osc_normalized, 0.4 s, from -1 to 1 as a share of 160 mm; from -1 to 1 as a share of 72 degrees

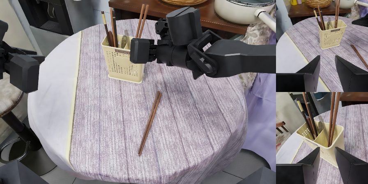R 371 -18 187, 73 52 -45, 40 -85 -33, 24. L 234 239 267, 74 -45 -50, -52 -86 0, 24. Camera -95 2 550, 63 1 -77, 2 -100 1

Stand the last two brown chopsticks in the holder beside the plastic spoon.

[-0.316, -0.137, -0.306, -0.141, 0.465, -0.144, 0.43, 0.000, 0.000, 0.000, 0.000, 0.000, 0.000, 0.44]
